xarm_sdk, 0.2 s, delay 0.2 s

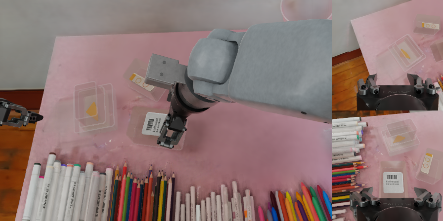R 457 19 69, 6 49 -87, 99 -12 0, 92. L 445 283 142, 30 -13 -95, -36 -93 1, 68. Camera 145 -205 871, 37 25 -89, 10 -97 -23
right.set_servo_cartesian([457.4, 19.5, 68.9, 180.0, -29.9, 83.2])
right.set_gripper_position(772)
left.set_servo_cartesian([445.1, 283.0, 142.3, 179.3, -19.0, -20.8])
left.set_gripper_position(574)

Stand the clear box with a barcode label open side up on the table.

right.set_servo_cartesian([458.0, 27.7, 56.6, 180.0, -29.9, 83.6])
right.set_gripper_position(779)
left.set_servo_cartesian([444.9, 282.5, 142.9, 179.1, -19.0, -20.7])
left.set_gripper_position(571)
